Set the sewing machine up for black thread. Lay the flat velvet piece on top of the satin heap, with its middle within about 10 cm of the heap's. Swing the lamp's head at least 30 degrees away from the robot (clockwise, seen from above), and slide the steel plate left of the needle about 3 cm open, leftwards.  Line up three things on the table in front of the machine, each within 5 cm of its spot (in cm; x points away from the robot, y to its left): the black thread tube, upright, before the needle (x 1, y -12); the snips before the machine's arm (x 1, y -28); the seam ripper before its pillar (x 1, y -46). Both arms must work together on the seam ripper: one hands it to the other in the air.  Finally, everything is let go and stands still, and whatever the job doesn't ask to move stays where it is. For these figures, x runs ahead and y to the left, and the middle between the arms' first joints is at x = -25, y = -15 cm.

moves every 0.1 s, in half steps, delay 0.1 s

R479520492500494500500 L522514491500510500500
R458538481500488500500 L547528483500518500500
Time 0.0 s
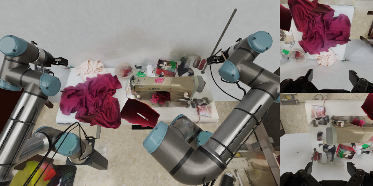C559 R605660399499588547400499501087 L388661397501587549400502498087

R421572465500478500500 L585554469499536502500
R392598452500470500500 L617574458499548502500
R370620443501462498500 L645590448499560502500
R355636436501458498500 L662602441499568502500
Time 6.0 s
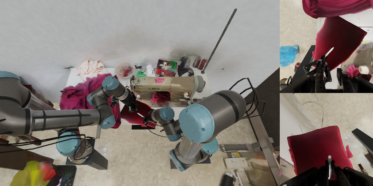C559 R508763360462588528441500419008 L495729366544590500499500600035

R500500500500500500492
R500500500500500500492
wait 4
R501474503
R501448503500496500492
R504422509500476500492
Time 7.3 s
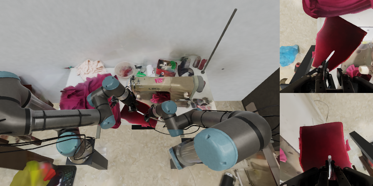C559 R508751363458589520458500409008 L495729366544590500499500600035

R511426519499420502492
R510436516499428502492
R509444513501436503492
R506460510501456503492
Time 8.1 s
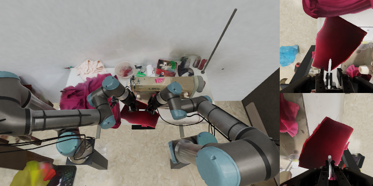C559 R510740366453588500500500400008 L495729366544590500499500600035

hold
hold
hold
hold
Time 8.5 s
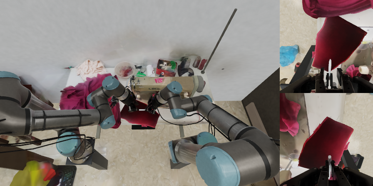C559 R510740366453588499501500400008 L495729366544590500499500600035

hold
L507514499
L516530499
L523544498500500500492
L526556497500500500492
L528560498500500500489
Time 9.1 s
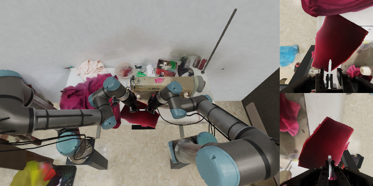C559 R510740366453588499501500400008 L497733366544590500499500600035

L528562498
L521548497500500500494
L514534498
L510520498500500500475
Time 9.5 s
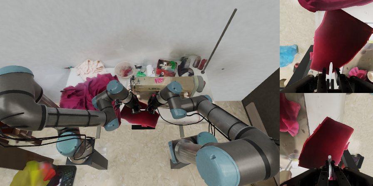C559 R510740366453588499501500400008 L500739366544590500499500600024

L505510498500500500476
L503506499500500500476
hold
L500502500500500500487
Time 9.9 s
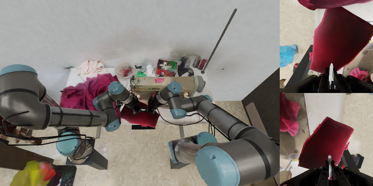C559 R510740366453588499501500400008 L501740366544590501498500600010

L499502497500500500493
L499500497500500500493
L499500497500500500493
hold
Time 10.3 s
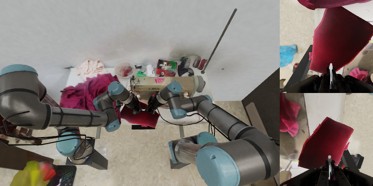C559 R510740366453589499501500400008 L501741366544590501498500600007

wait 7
R500498500500500500522
R500498500500500500522
R500498500500500500522
R500498500500500500522
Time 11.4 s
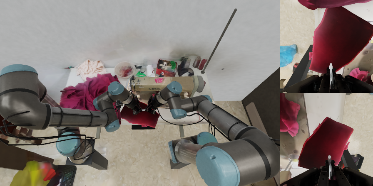C559 R510740366453588499501500400019 L501741365544590501498500600007

R500500500500500500511
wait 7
R520484501
R538468501
R573440506498508499500 L527506500
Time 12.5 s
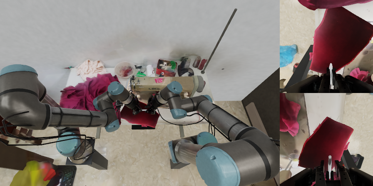C559 R511739366453589499501500400030 L501740365544590501498500600007

R599414512497516496500 L554510500
R622394524492536489500 L601520500
R637382535487554482500 L638526498
R643374545482570478500 L671532499
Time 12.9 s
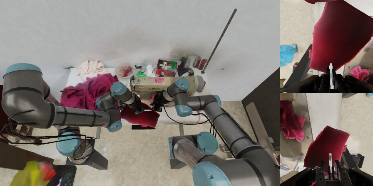C559 R521730367455589501495499400030 L506741365544590501498500600007

R646370552480582474500 L691536498
R647370559479588471500 L703540497
R648370566477592470500 L708542495
R646374578478592469500 L710544496
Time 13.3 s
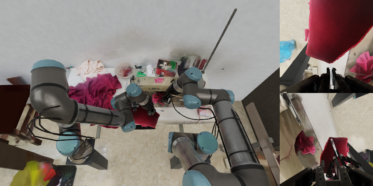C559 R540713375468594507459493409030 L531746365544590501498500600007

R645380589478594469500 L713544495
R640390604478594469500 L698550499
R635398618478594469500 L682556503
R627410625479590471500 L640566510
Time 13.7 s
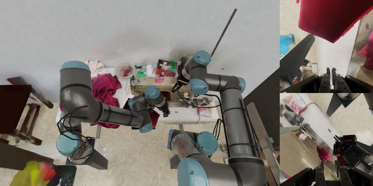C559 R557699386483598507427493432030 L556751365544590501498500600007

R620420630479588471500 L602574516
R601434616483574476500 L563570514
R585446601486564479500 L536564509
R559464570489544486500 L519546507499500502519
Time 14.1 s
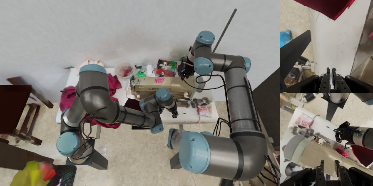C559 R571690401496600503408497462030 L567759367544590501498500600007

R536478543493528492500 L509530505500500500519
R520488523496516496500 L504518502500500500519
R511494510498508499500 L502508501500500500519
R506496505 L500504500500500500512
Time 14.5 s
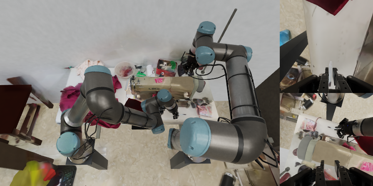C559 R575688406500600500404500472030 L568762367544590501499500600026

R504498502
hold
hold
hold
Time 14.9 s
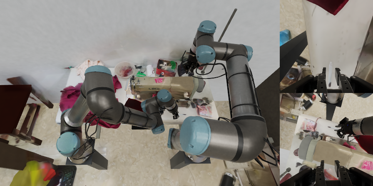C559 R576687406499600500404500473030 L568763367544590501499500600026

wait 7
L494472499
L486444497502500501500
L443434476509500509500
L400434454517498515500
L358454431525498522500
L328474415532496525500
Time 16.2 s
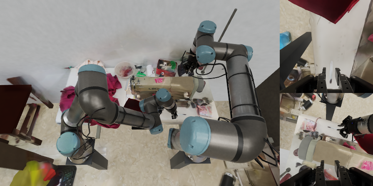C559 R575687406499600500404500473030 L561755364540591504498496600026

L312488407537496528500
L303498403538494531500
L297502400540494531500
L295504401541494530500
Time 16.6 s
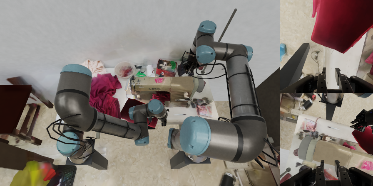C559 R575687406500600500404500473030 L538754352528594519498481598026

L330510416556492526500
L365514434570492522500
L413520456586492516500
L447522471598492514500
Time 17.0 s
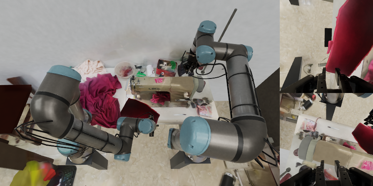C559 R576687406500600500404500473030 L518756342516589542498458591026

L474522480605492510505
L488522485610492508505
L495522484611494507507
L500520482614494506507
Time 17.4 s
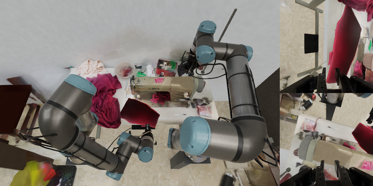C559 R576687406500600500404500473030 L513760341508564576497423564029

L501522480611496507505
L503522481609496506500
L503518481594498505500
L504516484579498504500
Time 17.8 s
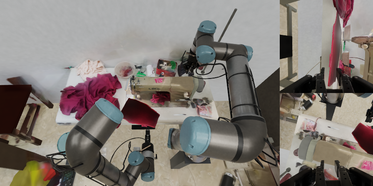C559 R576687406500600500404500473030 L513763339503529596498404529033

L505510487555500503500
L505506491535502502500
L504504493520502501500
L503502495509502500500
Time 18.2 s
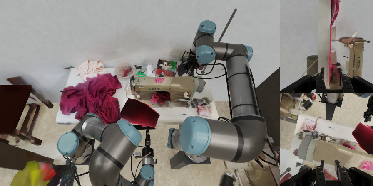C559 R576687406500600500404500473030 L513764338503503600500400503033

L502502496
hold
hold
hold
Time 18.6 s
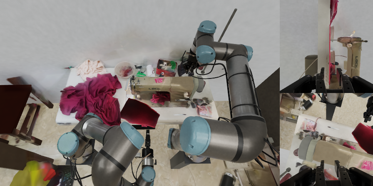C559 R576687406500600500404500473030 L513764338503500600500400500033

hold
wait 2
L500498518
L498498535
L496498552500498500494
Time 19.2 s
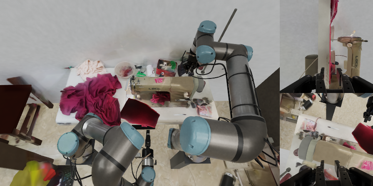C559 R576687406500600500404500473030 L513765338504500600500400500033

L494498564500498500494
L494498569500496500490
L493498571500498500490
L494498555500498500494
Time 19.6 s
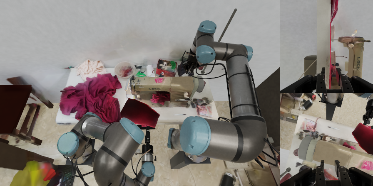C559 R576687406500600500404500473030 L513764345503500600500400500029

L496500538
L497500523500498500475
L498500513500498500476
L499498506500500500476
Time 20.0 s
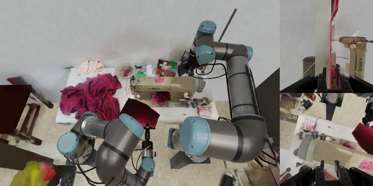C559 R576687406500600500404500473030 L512764350502500600500400500024

L498498504500500500476
L499498502500500500487
hold
hold
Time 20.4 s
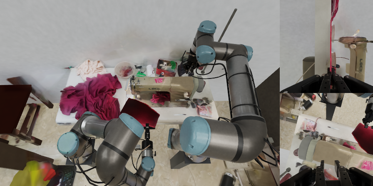C559 R576687406500600500404500473030 L512764350502500600500400500003

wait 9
L523500485
L545498473
L543474446
L534452423
L476430432500494500497
L421414449500488500497
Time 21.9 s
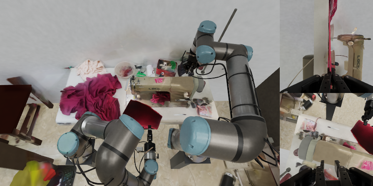C559 R576687406500600500404500473030 L517761344502500600500400500003

L364412481500482500497
L326414506500476500497
L303420531500470500497
L291428545500464500497
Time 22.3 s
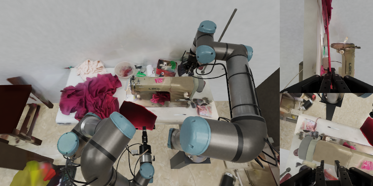C559 R576687406500600500404500473030 L503751341495500600500400500003

L287436558500456500497
L282442567500450500497
L284446577500444500497
L285450584500440500497
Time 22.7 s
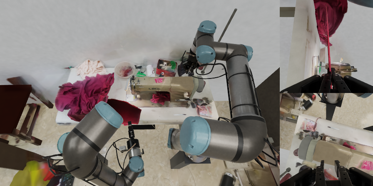C559 R576687406500600500404500473030 L475742349476500597500400500003

L290456600498438499497
L299460614498436499497
L317466636496438498497
L333470653496438496497
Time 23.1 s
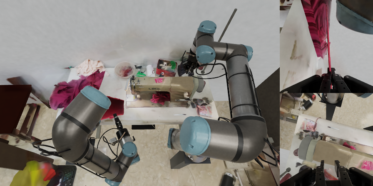C559 R576687406500600500404500473030 L454738359455500589500400500003

L356476674494442495497
L376480688493444492497
L395484700491448491497
L406486708491450491497
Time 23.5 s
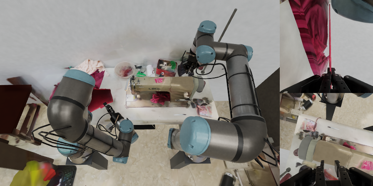C559 R576687406500600500404500473030 L436735379434504575497400503003

L419498692491456491497
L430508673493462492497
L448528626496472496497
L467542584497482496497
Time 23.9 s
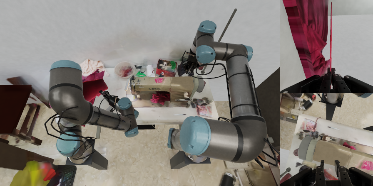C559 R576687406500600500404500473030 L427734402421509561493400506003

L480538548499490497519
L490530524501496498519
L496518512500498500518
L497510505500498500517
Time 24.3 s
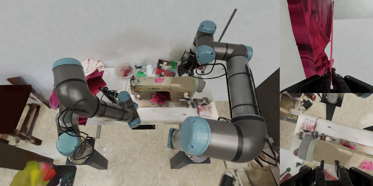C559 R576687406500600500404500473030 L423739409418510556491401506011

L498506504500500500510
hold
hold
hold
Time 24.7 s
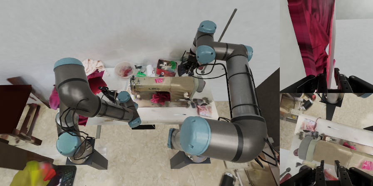C559 R576687406500600500404500473030 L423739410418510556491401506022

hold
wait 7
L521498486
L539498472
L557498462499500497500
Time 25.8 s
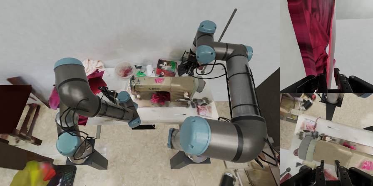C559 R576687406500600500404500473030 L424739410418510556492401506022

L570500455498502495500
L567498460490510479500
L560496470481516466500
L549492482472526448500
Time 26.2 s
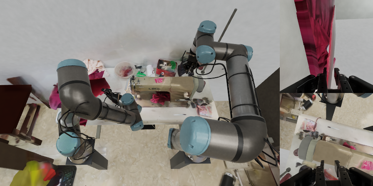C559 R576687406500600500404500473030 L432739404420515558487401508022

L540490491465532435500
L537488498460538424500
L534486504457542416500
L538490513457544411500
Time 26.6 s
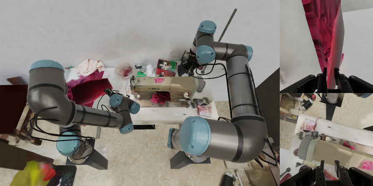C559 R576687406500600500404500473030 L436738403433540562466409523022

L543492522457544407500
L554498534459544403500
L564504546462544402500
L578514562466542400500
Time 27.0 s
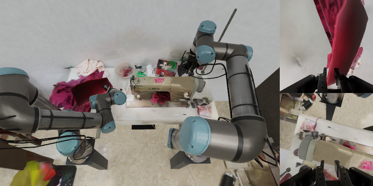C559 R576687406500600500404500473030 L441739405465573559441434546022

L592522576468542399500
L604534591470538400500
L614544602472536401500
L617554606479530418515
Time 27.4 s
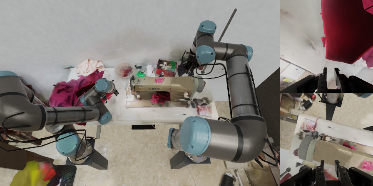C559 R576687406500600500404500473030 L453744414513588546429475566022

L615562605483522436515
L602564594490514457525
L591564582495508475525
L563550557497504487516
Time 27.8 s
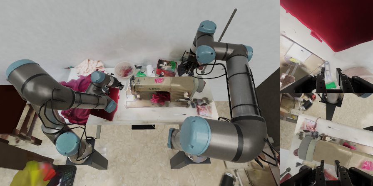C559 R576687406500600500404500473030 L465750425537584539432497573034

L542534537499502493510
L523520521
L511510510
L504506504
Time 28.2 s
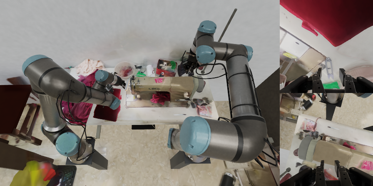C559 R576687406500600500404500473030 L471755430541583537433500574046

L503502504
hold
hold
hold
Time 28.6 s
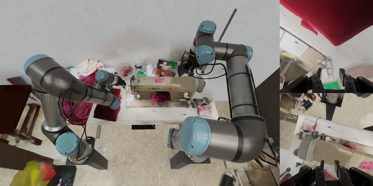C559 R576687406500600500404500473030 L472755431542583538433500574046

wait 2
L508516502497502505494
L517534506493504510494
L517544506493504510493
L515550505494504508490
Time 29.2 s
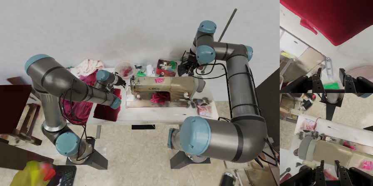C559 R576687406500600500404500473030 L473757431540584536433500574042

L510542503495504506500
L506534501
L504526500
L503520499
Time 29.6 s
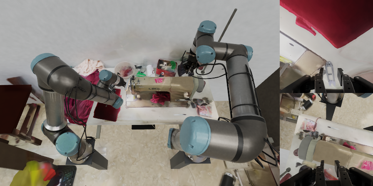C559 R576687406500600500404500473030 L474761432539586534434500575037

L503516499
L503512499
L501510498
L501508498
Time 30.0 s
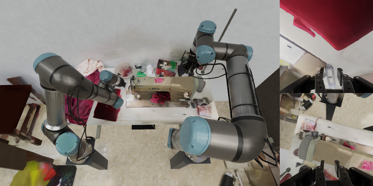C559 R576687406500600500404500473030 L474763432539586533434500575036

L501506498
L501506498
L499506497
L499506497
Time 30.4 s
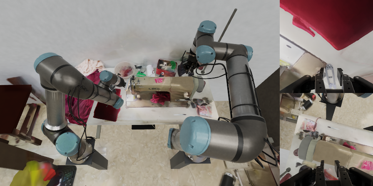C559 R576687406500600500404500473030 L474764432539586534434500575036

L499506497
L499506497
L499506497
L499506497
L499500497
L499492497
L497492496500500500463
L497494496500500500463
L499494497500500500463
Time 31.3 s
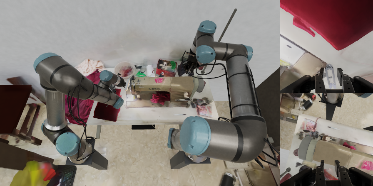C559 R576687406500600500404500473030 L474763432539586533434500575037

L501496498
L501498498500500500475
L501498498500500500482
L501498498500500500482
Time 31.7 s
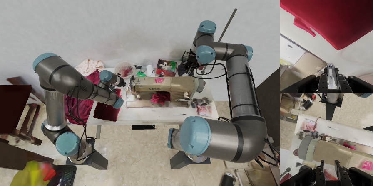C559 R576687406500600500404500473030 L474763432539586534434500575018

L501498498500500500482
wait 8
L488490483
L475480465
L455466439500504500490
L439456417500506500490
L418448391500516500490
